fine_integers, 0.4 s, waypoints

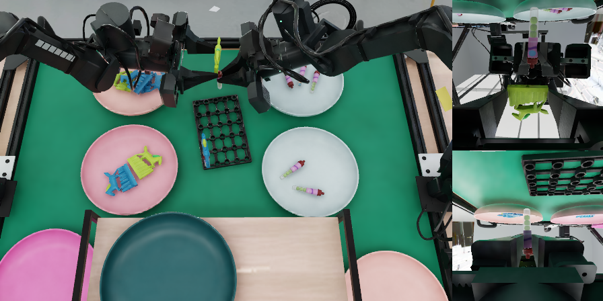R 227 -13 90, -5 90 -43, -100 -6 -1, 10. L 220 5 148, -10 -99 -3, 99 -10 2, 54. Camera -220 -14 749, 39 -1 -92, -1 -100 0
22707,-1269,8961,-15853,14797,9859,974,22036,509,14839,13158,11606,-12568,5383

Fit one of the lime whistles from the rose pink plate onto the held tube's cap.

22273,-1056,9209,-15880,14507,10052,0,22288,294,15348,12648,11602,-12647,1350
